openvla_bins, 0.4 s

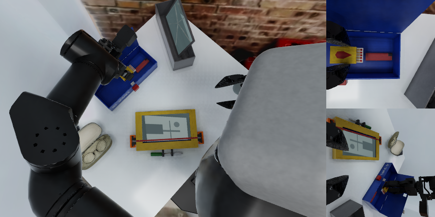R 186 -45 682, -83 15 54, -5 -98 18, 51. L -149 -149 830, 18 0 98, 73 67 -13, 35. Camera 854, 0 -19 -98

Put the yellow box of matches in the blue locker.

128 128 128 128 128 128 145 128 132 145 128 128 128 0
